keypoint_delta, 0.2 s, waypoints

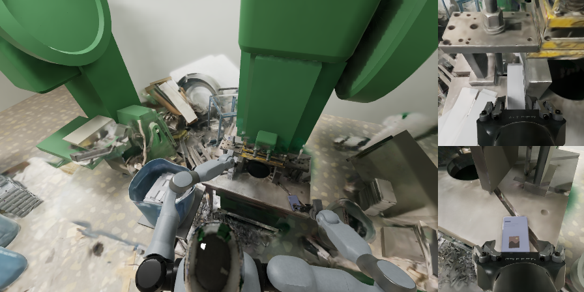R 533 1172 505, -5 79 61, 100 0 8, 84. L 90 1117 813, 21 82 53, 93 -1 -36, 44. Camera 1238, -1 74 67, 100 2 0

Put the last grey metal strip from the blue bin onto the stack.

R500500500496500499505500500 L494475490495500502503500499
